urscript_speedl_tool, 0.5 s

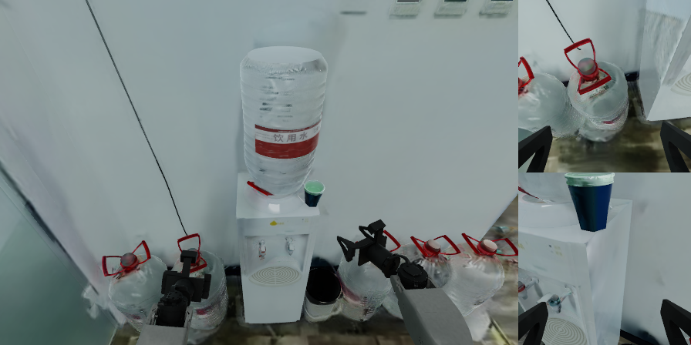R 291 663 536, -44 21 87, 89 2 45, 89. L -220 742 440, -7 61 79, 99 15 -4, 89. Base. Camera 1521, -1 61 80, 100 1 0

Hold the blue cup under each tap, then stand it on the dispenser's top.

speedl(in_tool([0.087, 0.005, 0.071, 0.35, 0.36, -0.07]), a=5) # right
rq_move(2) # right
speedl(in_tool([0.000, 0.000, 0.000, 0.00, 0.00, 0.00]), a=5) # left
rq_move(3) # left
set_base([0.000, 0.000, 0.000])
